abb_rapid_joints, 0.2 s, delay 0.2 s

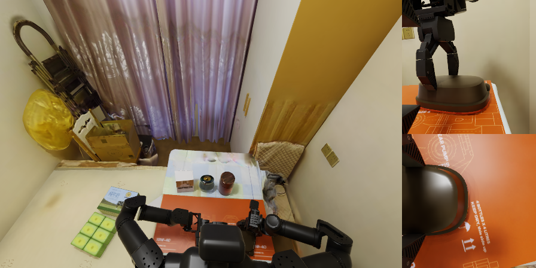R joints -65 -76 96 -141 -146 3 -73, 248 -227 43, 0 0 -100, -26 -96 0, 99. L joints -79 51 -123 -125 -42 0 15, 242 -92 124, 5 -98 -18, 7 18 -98, 108. Camera -58 56 1237, 70 4 -72, 6 -100 0
T_ROB_R: MoveAbsJ [-65.4,-76.5,95.9,-140.6,-146.0,2.7,-72.9], vmax, fine, tool0;
T_ROB_R: g_MoveTo 98.7;
T_ROB_L: MoveAbsJ [-79.0,51.0,-122.7,-124.6,-42.1,0.2,15.3], vmax, fine, tool0;
T_ROB_L: g_MoveTo 107.8;

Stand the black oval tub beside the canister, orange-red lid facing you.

T_ROB_R: MoveAbsJ [-66.3,-77.1,95.1,-141.6,-147.2,2.8,-73.8], vmax, fine, tool0;
T_ROB_R: g_MoveTo 57.8;
T_ROB_L: MoveAbsJ [-77.9,47.6,-122.2,-123.0,-41.3,0.6,14.9], vmax, fine, tool0;
